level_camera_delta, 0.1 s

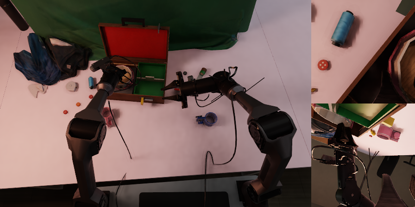R 24 739 384, -92 40 0, 15 34 -93, 29. L -230 830 503, -27 88 39, 83 1 55, 33. Camera 903, -2 91 42, 100 2 0

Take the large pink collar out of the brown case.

R501504498498500500499 L493508504499499499499
